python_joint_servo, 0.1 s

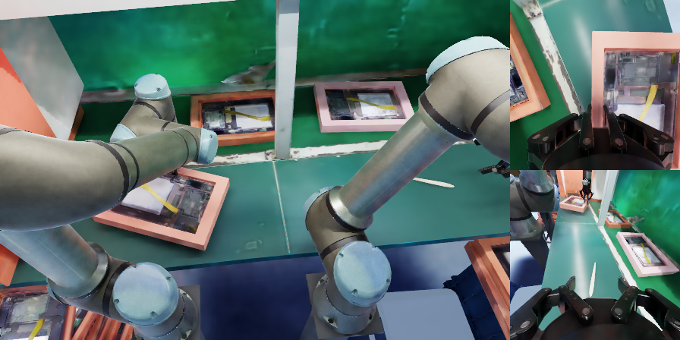R joints 10 -63 84 -70 -70 13, 307 -642 148, 24 66 -71, 97 -22 12, 88. L joints 68 -91 131 -131 -90 -90, 411 197 70, 0 0 -100, -93 36 0, 25. Camera -260 25 942, 59 -6 -80, -10 -100 0
right.servo_j([0.177, -1.102, 1.461, -1.228, -1.219, 0.232])
right.gripper.move(0.088)
left.servo_j([1.182, -1.596, 2.294, -2.283, -1.572, -1.578])
left.gripper.move(0.025)

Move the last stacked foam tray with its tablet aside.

left.servo_j([1.320, -1.661, 2.238, -2.161, -1.572, -1.536])
left.gripper.move(0.000)
